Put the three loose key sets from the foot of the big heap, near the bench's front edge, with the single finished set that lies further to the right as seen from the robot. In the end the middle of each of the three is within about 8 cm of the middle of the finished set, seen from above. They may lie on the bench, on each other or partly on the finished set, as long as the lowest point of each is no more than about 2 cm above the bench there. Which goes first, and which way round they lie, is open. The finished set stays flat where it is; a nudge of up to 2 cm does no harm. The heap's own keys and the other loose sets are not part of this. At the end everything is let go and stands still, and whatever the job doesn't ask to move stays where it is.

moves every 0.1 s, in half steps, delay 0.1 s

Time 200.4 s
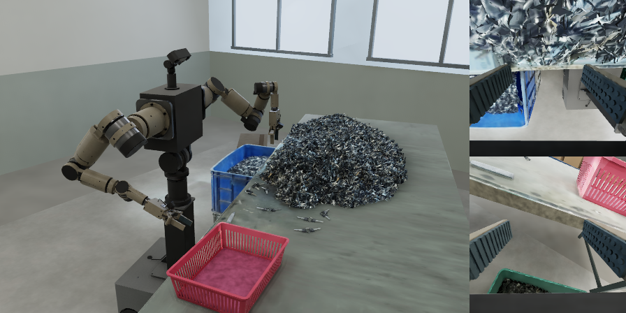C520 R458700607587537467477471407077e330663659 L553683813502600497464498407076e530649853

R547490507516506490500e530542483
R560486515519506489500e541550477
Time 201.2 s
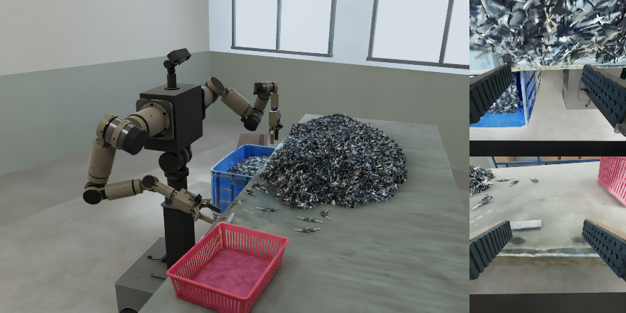C520 R489694621590537476471509405077e357686645 L553683813502600497464498407076e530649853

R577470573519490500500e606538452
R567472574514488504500e610526450
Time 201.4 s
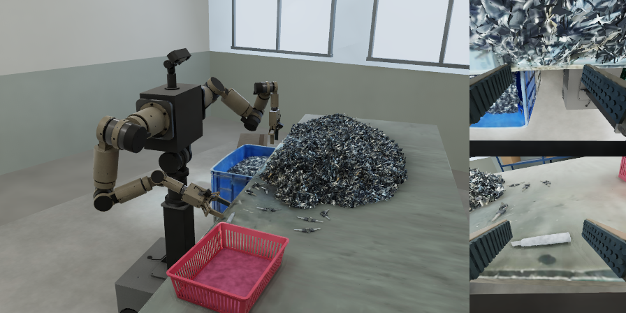C520 R498691629590539482474517405077e368690640 L553683813502600497464498407076e530649853

R553474572509488507500e610516450
R544476565503488508500e610506452
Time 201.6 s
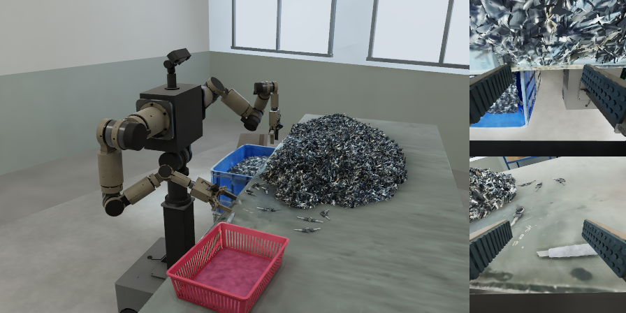C520 R503689637589543488478520405077e380692634 L553683813502600497464498407076e530649853

R533482552497490510500e605496454
R523484541491492512500e602488458
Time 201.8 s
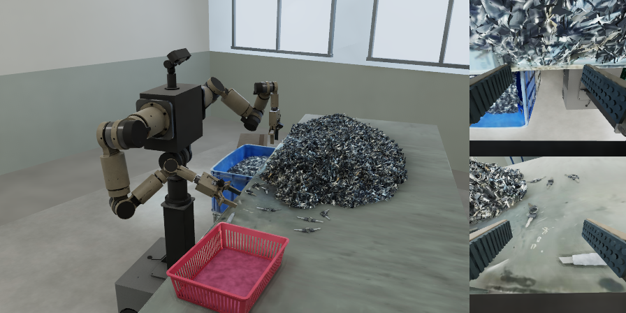C520 R507688643588547491481518404077e392692629 L553683813502600497464498407076e530649853

R516486528487494511500e595480462
R511488513486498509500e583476466
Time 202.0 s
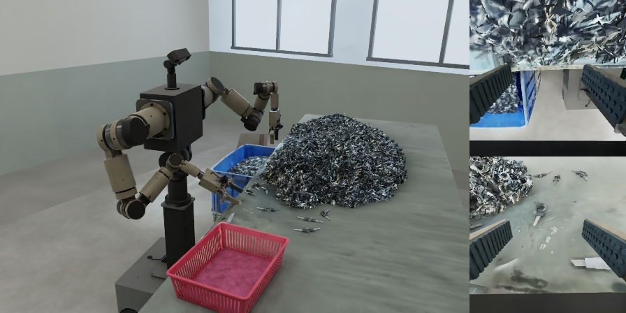C520 R508687646585551491482512402077e402690625 L553683813502600497464498407076e530649853

R506490500486500509500e572474470
R503492497486500507500e560474477
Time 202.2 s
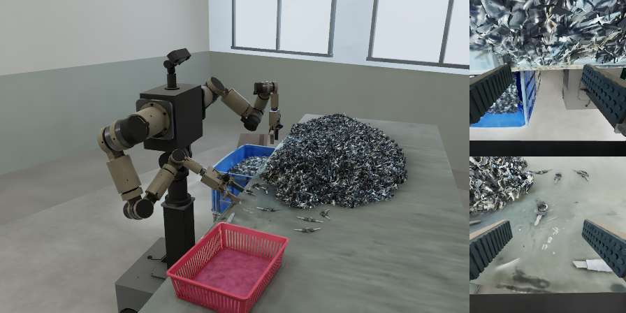C520 R509687647583554488481506402077e410687622 L553683813502600497464498407076e530649853

R501492491487502505500e546478481
R499494492491502503500e534482488
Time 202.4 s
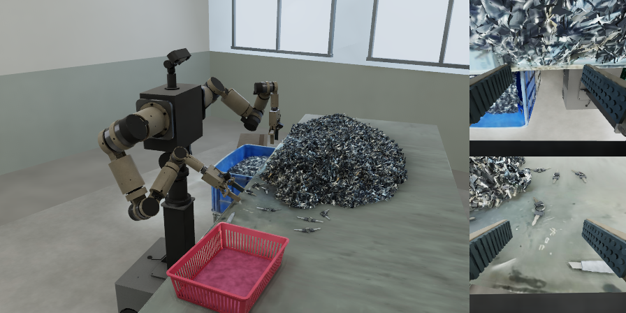C520 R509686646582556484481501402077e415685619 L553683813502600497464498407076e530649853

R501496496494502502500e521490495
Re509496501
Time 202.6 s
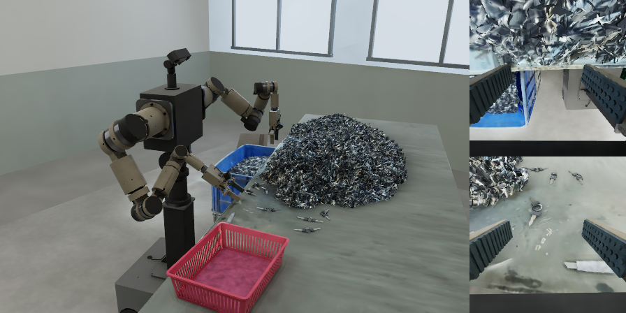C520 R509686645581556482480498402077e417684619 L553683813502600497464498407076e530649853

hold
hold
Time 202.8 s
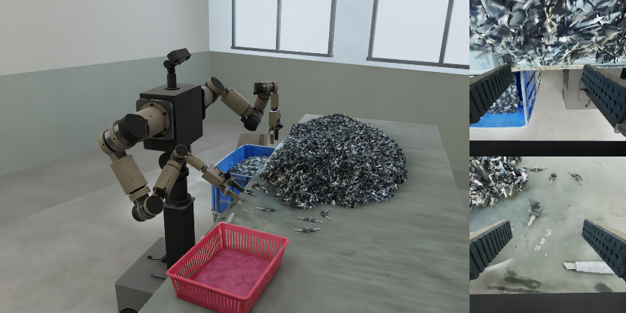C520 R509686645581556482480498402077e418683619 L553683813502600497464498407076e530649853

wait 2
R504502505503500501500e508498504
R515512518508504506500e526492512
R529522534514508510500e549484523
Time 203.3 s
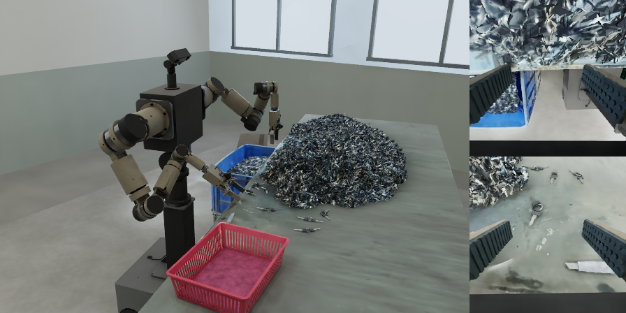C520 R510687647579558483478501402077e421683620 L553683813502600497464498407076e530649853

R540524552518510515500e565476534
R542524564522514520500e580464546
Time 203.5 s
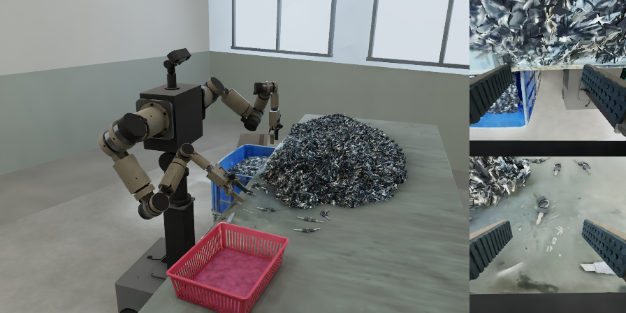C520 R514691652575564484474506404077e427680624 L553683813502600497464498407076e530649853

R539522573523518522500e584452551
R533512580523520524500e584442557
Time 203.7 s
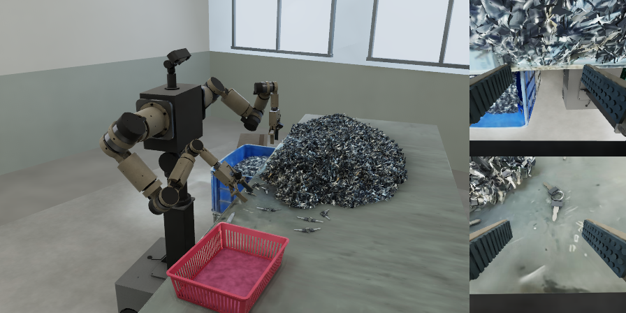C520 R518694660568572485466512407077e437675629 L553683813502600497464498407076e530649853

R521504582522522526500e580432563
R508496582518526526500e571426568
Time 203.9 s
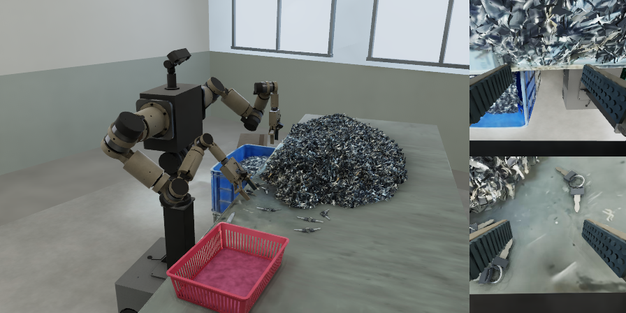C520 R521695669558580486456516411077e445668636 L553683813502600497464498407076e530649853

R496488578513526525500e560422568
R484480569510526522500e548424564
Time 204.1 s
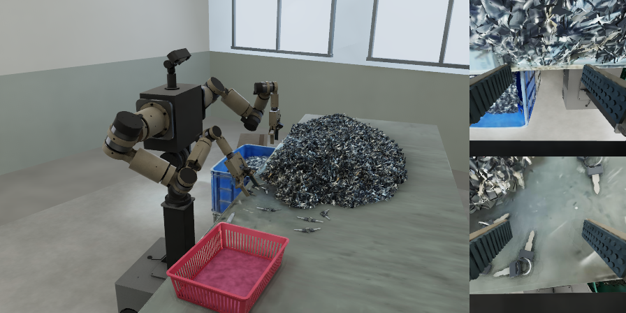C520 R520694678548587485446516418077e452659644 L553683813502600497464498407076e530649853

R478478557507524519500e533434556
R476480547503520516500e521446548
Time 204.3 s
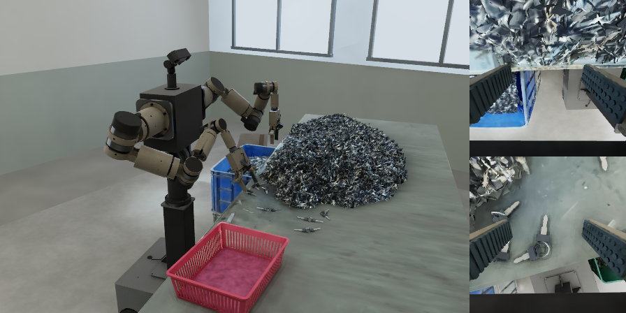C520 R517693684539591483437513424077e456652650 L553683813502600497464498407076e530649853

R478484533502516512500e513458536
R485490518502508506500e507478519
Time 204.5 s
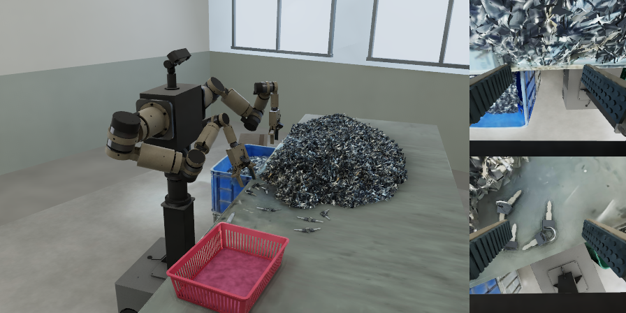C520 R514691688533593482431511428077e458647654 L553683813502600497464498407076e530649853

R496496506e502494506
hold
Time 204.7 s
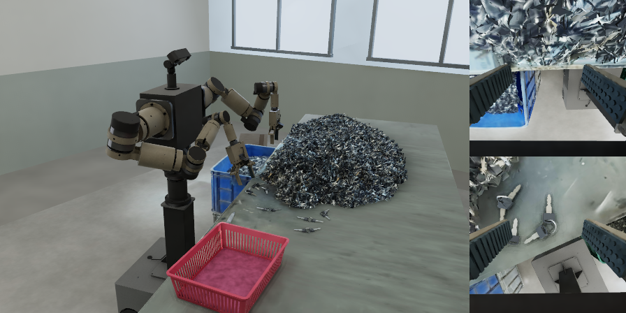C520 R514690689532593482430510429077e458646655 L553683813502600497464498407076e530649853

hold
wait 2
R505510496500502500463
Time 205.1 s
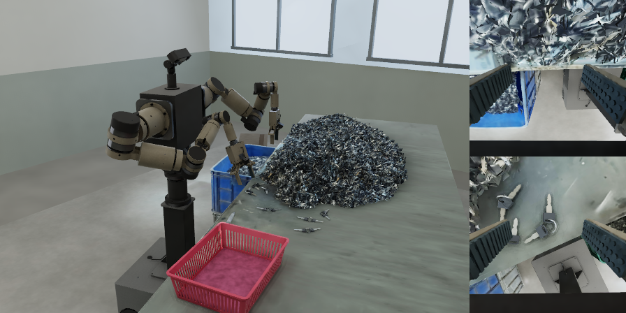C520 R514690689532593482430510429077e458646655 L553683813502600497464498407076e530649853

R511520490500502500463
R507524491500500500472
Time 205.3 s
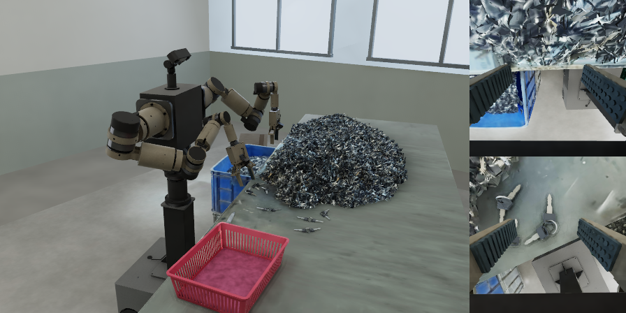C520 R515692688532593482430511430050e458647655 L553683813502600497464498407076e530649853

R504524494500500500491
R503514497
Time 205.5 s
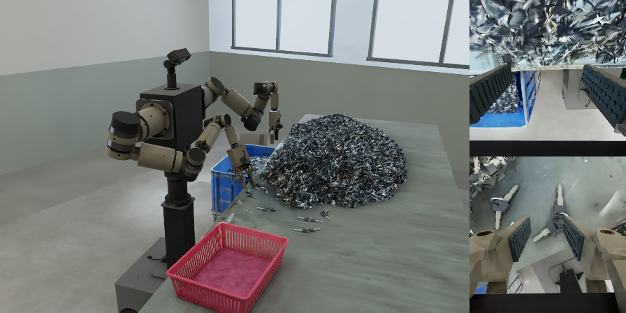C520 R515695688532593482430511430039e458648654 L553683813502600497464498407076e530649853

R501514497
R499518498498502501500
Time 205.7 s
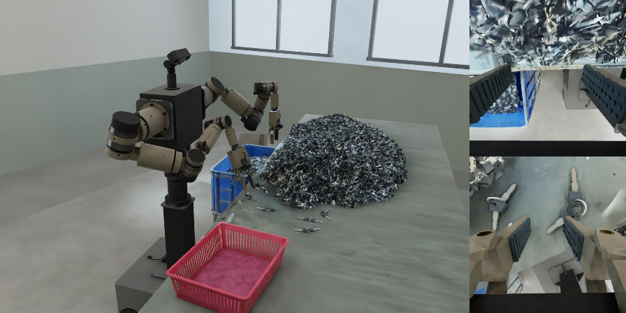C520 R516696687532593482430511430039e457649654 L553683813502600497464498407076e530649853

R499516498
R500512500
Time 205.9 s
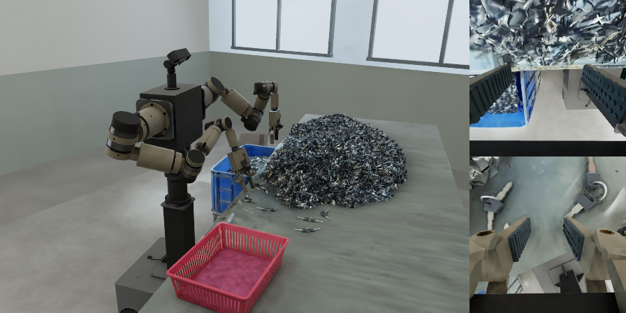C520 R516698687532593481429510430039e457649654 L553683813502600497464498407076e530649853

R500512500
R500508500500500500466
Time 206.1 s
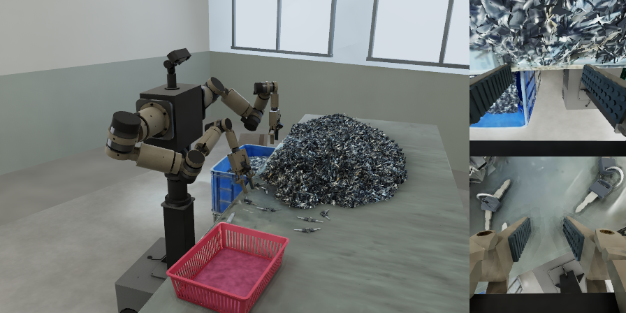C520 R516700687532593481429510430039e457650654 L553683813502600497464498407076e530649853

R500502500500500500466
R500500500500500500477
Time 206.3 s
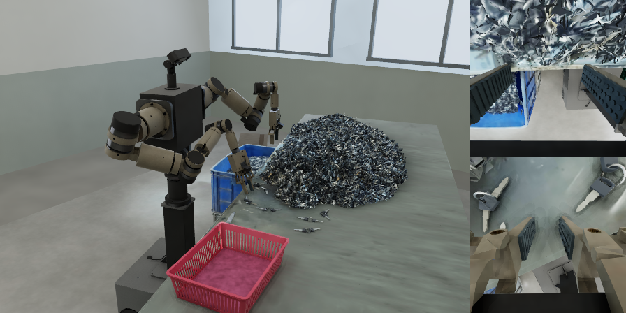C520 R515700687532593481429510430009e457650654 L553683813502600497464498407076e530649853

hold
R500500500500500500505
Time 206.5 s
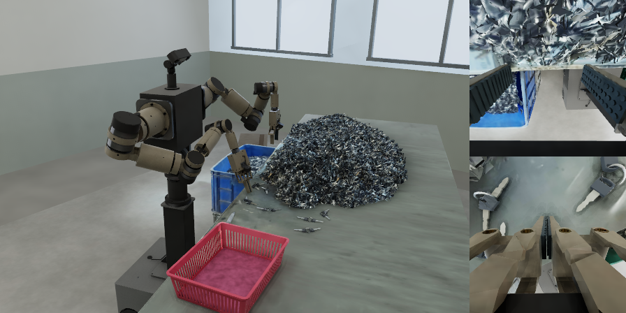C520 R516700687532593481429510430000e457650654 L553683813502600497464498407076e530649853

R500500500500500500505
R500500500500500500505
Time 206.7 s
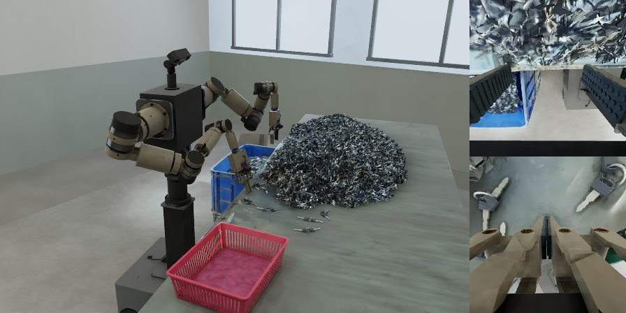C520 R516700687532593481429510430000e457650654 L553683813502600497464498407076e530649853

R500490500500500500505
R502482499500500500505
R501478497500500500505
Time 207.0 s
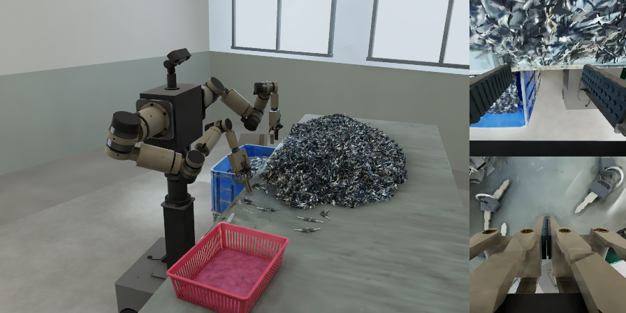C520 R516698687532593481429510430000e457649654 L553683813502600497464498407076e530649853

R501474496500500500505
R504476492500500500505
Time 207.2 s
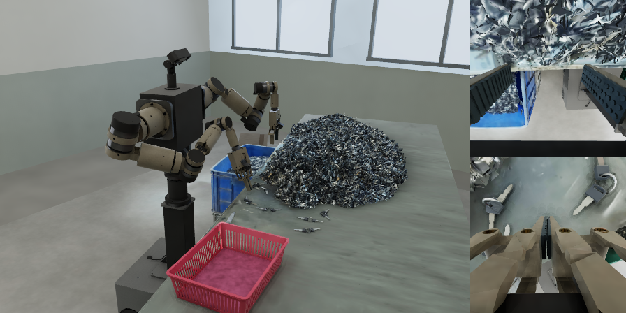C520 R516695686532593481429510431000e458648654 L553683813502600497464498407076e530649853

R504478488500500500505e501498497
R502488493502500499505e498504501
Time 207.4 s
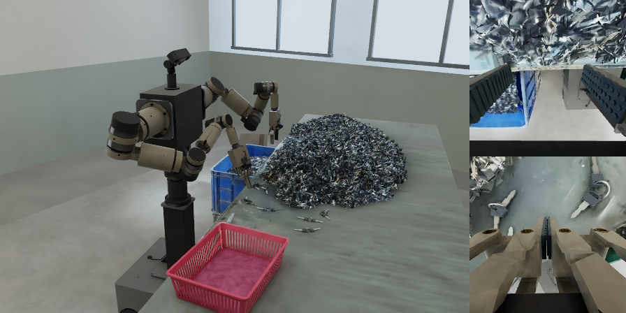C520 R516693685532593481429510430000e458647654 L553683813502600497464498407076e530649853

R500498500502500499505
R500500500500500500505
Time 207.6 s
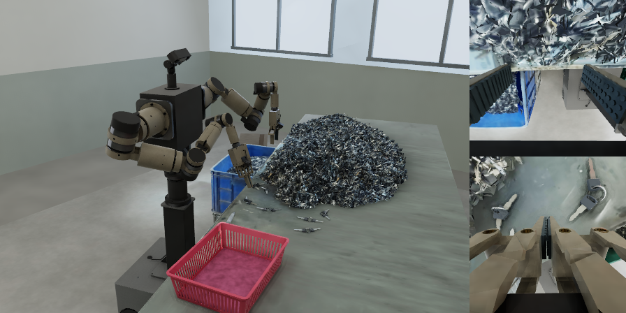C520 R516692685532593481429511431000e458647654 L553683813502600497464498407076e530649853

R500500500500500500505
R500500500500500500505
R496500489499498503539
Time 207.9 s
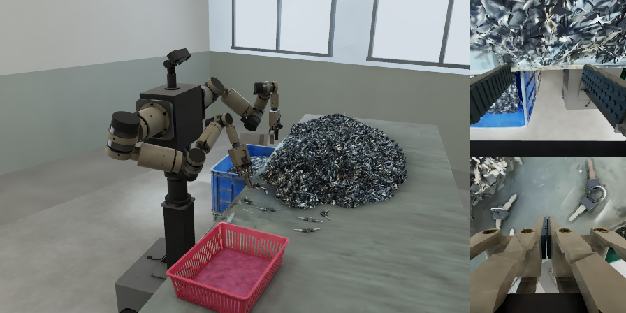C520 R516692685532593481429511431000e458648653 L553683813502600497464498407076e530649853

R494500477499496503539
R495498474501496502527
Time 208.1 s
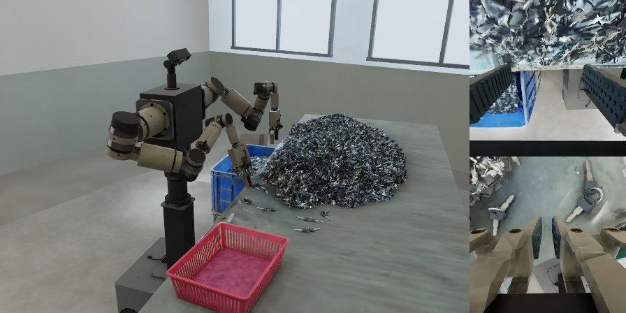C520 R516692683531593481430509429031e458648652 L553683813502600497464498407076e530649853

R495500474499496504508
R496500478
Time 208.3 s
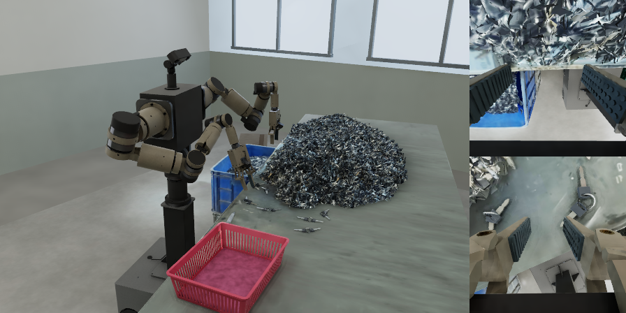C520 R515692680530594482431508428039e458649649 L553683813502600497464498407076e530649853

R496498478501496502500
R494498477
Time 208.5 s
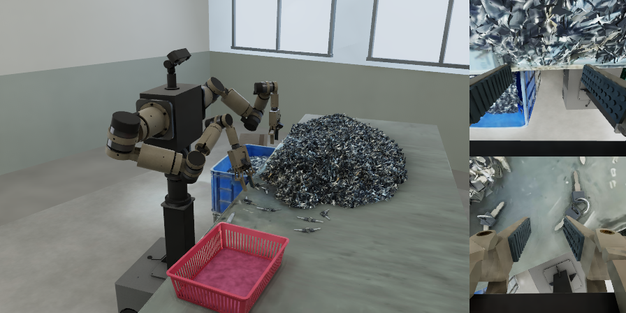C520 R515692677530594482432508427039e458649647 L553683813502600497464498407076e530649853

R495500479499498503500
R495500480499496503500
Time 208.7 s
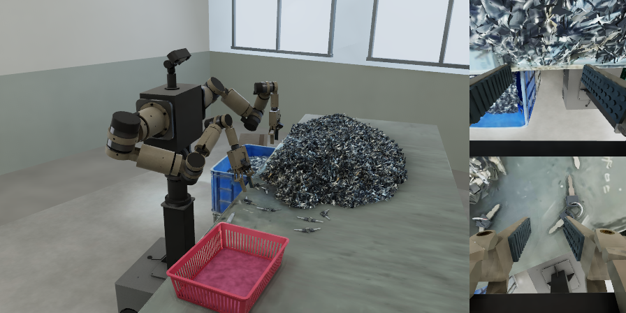C520 R514692675529594482432507427039e458650645 L553683813502600497464498407076e530649853

R496498482
R497500484499498503500e496510499
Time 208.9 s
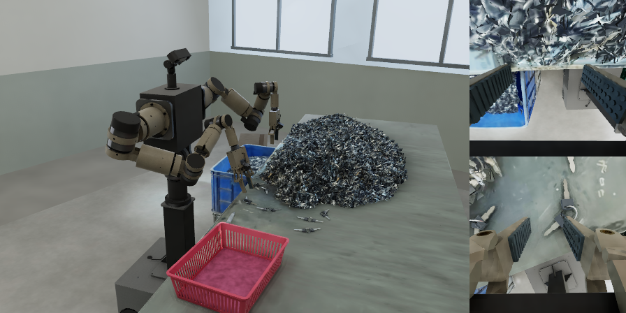C520 R513692673529594482433507426039e458650644 L553683813502600497464498407076e530649853

R497500486e496510501
R496500489501498502500
